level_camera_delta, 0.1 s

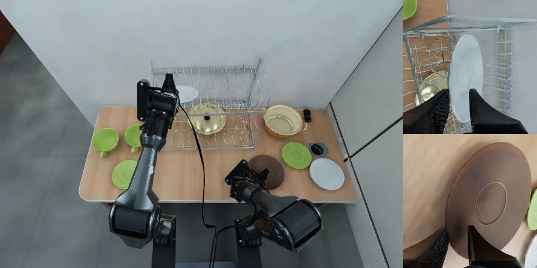R 232 911 307, 46 82 34, 64 -57 52, 22. L -93 621 497, -2 73 69, 4 -68 73, 23. Camera 936, 1 86 51, 100 -1 0

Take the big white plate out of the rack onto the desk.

R500500499500500499501 L500500500500500500501
